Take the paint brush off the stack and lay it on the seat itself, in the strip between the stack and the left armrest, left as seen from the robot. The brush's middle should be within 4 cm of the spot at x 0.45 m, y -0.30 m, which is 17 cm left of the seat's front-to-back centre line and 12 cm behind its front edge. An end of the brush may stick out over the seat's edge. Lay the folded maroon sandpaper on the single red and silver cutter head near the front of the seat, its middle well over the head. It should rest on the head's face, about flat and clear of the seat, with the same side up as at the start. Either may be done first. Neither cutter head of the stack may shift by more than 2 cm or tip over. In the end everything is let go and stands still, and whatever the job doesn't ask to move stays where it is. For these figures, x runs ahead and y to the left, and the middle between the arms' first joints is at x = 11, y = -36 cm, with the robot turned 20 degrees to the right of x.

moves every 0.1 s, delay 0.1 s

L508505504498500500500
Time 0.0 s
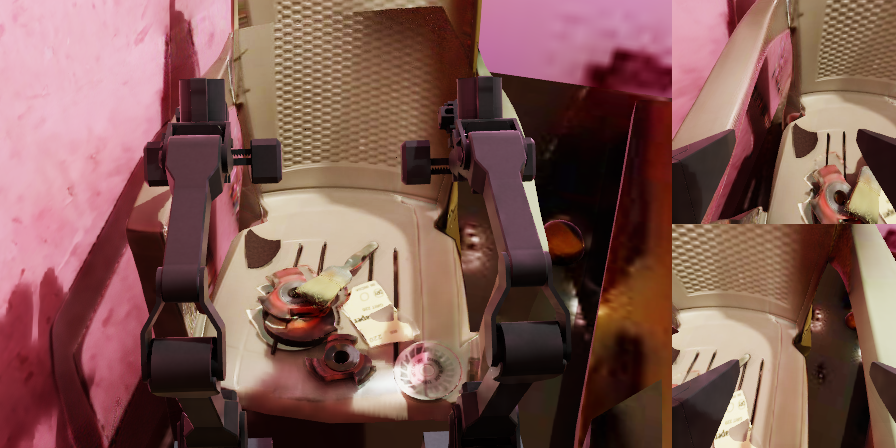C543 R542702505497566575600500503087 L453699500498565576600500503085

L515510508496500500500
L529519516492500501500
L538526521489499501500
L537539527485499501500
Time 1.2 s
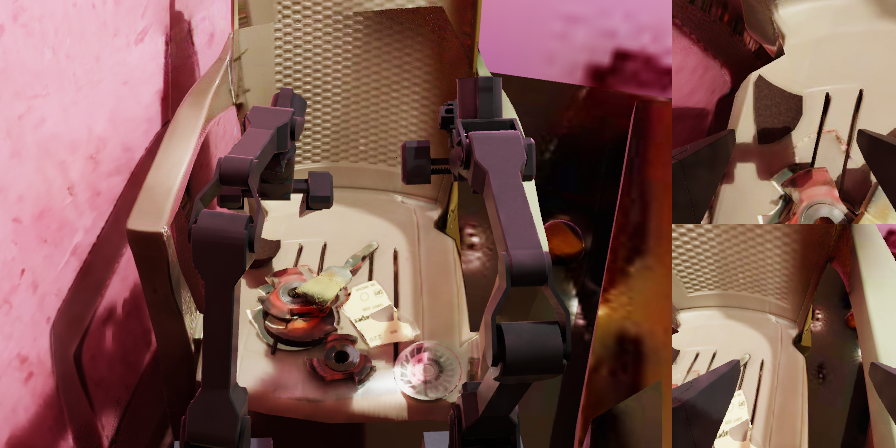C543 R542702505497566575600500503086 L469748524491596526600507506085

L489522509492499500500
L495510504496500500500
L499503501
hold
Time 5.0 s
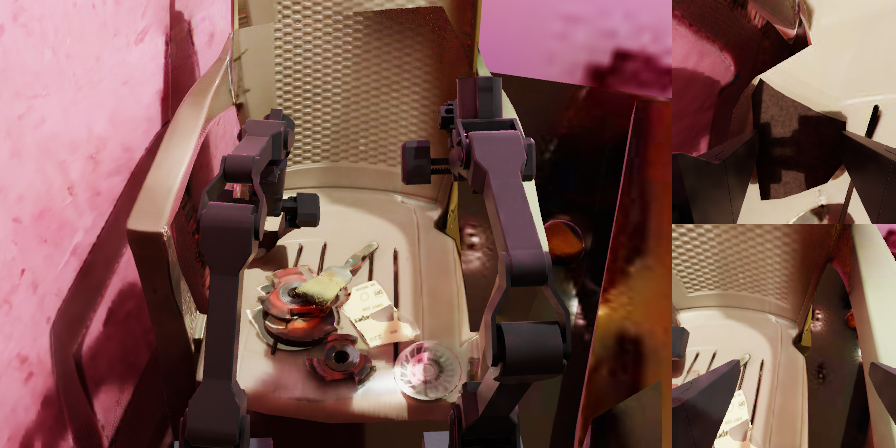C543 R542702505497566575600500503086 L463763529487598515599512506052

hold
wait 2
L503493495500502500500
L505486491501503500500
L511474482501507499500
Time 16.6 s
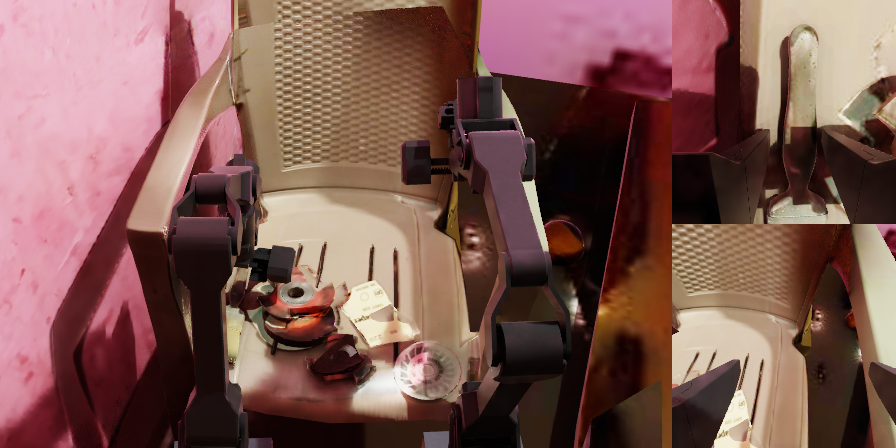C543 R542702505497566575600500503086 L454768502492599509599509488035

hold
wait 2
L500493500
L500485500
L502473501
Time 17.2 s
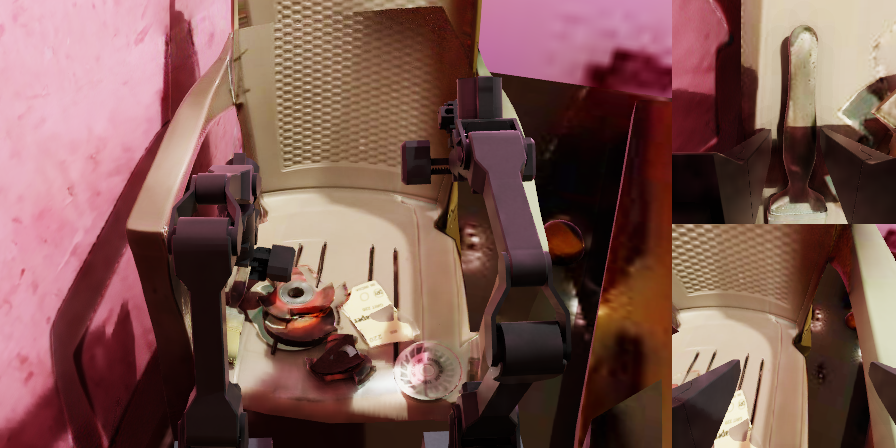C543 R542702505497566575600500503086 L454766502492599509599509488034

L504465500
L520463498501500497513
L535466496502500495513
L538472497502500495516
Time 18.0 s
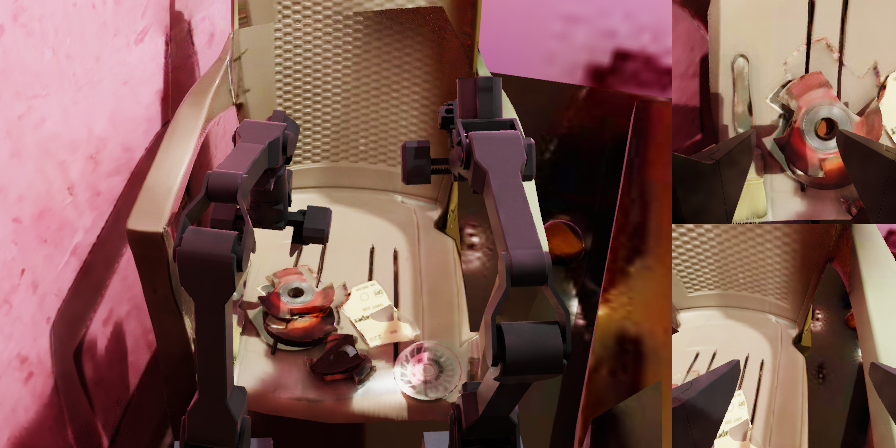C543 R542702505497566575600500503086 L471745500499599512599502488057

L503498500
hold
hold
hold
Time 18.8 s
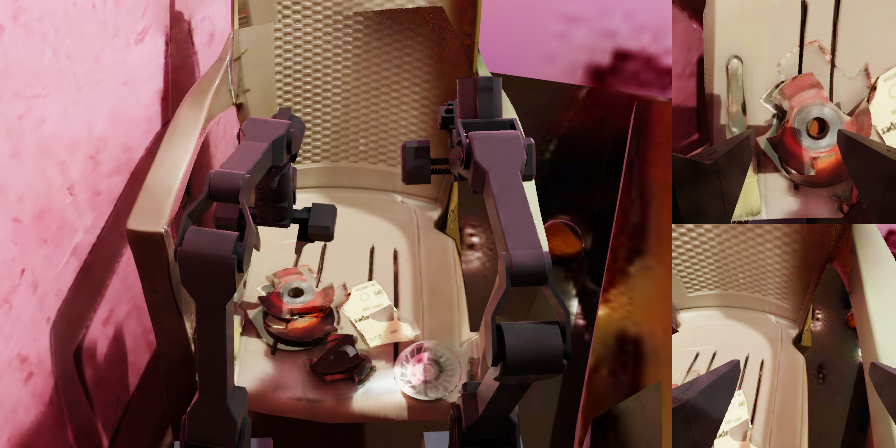C543 R542702505497566575600500503086 L473744500500599512599502488058

hold
hold
hold
hold
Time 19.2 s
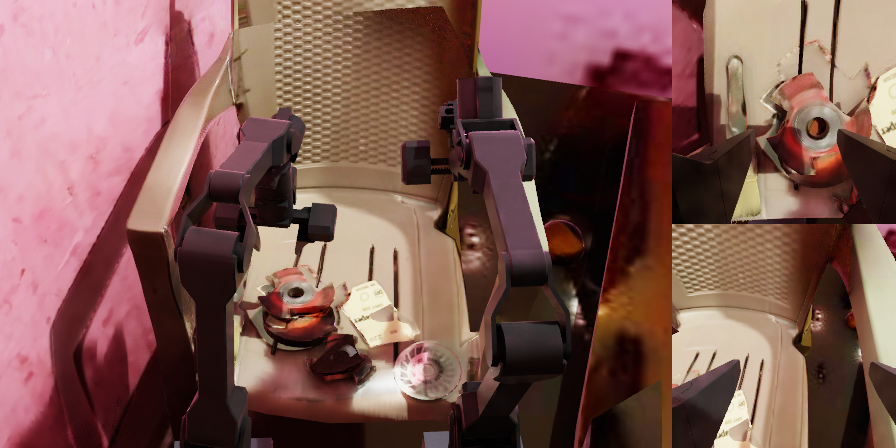C543 R542702505497566575600500503086 L473744500500599512599502488058

hold
hold
hold
hold
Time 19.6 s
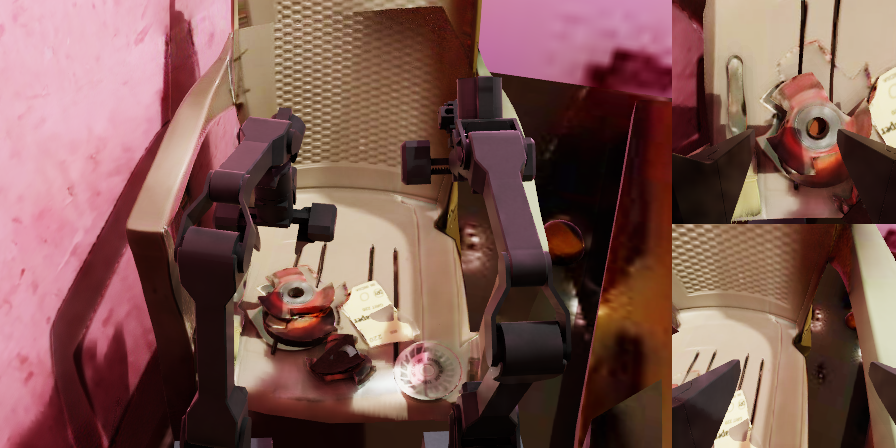C543 R542702505497566575600500503086 L473744500500599512599502488058

done
